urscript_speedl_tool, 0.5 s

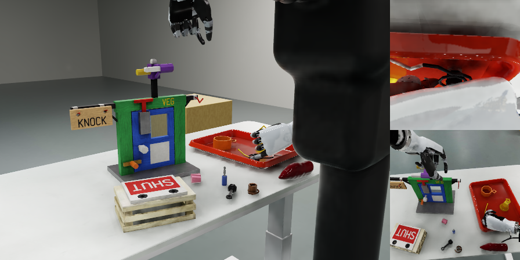R 191 371 1087, -47 76 44, -68 0 -73, 46, tips -28 99 193, -36 171 215, -42 112 160, -63 117 152, -84 123 145. L 28 8 947, 57 82 0, -34 24 91, 36, tips 22 116 189, 23 188 198, 32 129 148, 54 134 141, 75 138 136. Camera 391, 0 25 97, 100 0 0

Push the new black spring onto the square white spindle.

speedl(in_tool([-0.010, 0.000, -0.014, 0.00, 0.00, 0.00]), a=5) # right
rq_move(255) # right
set_thumb([0.000, 0.000, 0.000]) # right
set_index([0.000, 0.000, 0.000]) # right
set_middle([0.000, 0.000, 0.000]) # right
set_ring([0.000, 0.000, 0.000]) # right
set_little([0.000, 0.000, 0.000]) # right
speedl(in_tool([0.000, 0.000, 0.000, 0.00, 0.00, 0.00]), a=5) # left
rq_move(137) # left
set_thumb([0.000, 0.000, 0.000]) # left
set_index([0.000, 0.000, 0.000]) # left
set_middle([0.000, 0.000, 0.000]) # left
set_ring([0.000, 0.000, 0.000]) # left
set_little([0.000, 0.000, 0.000]) # left
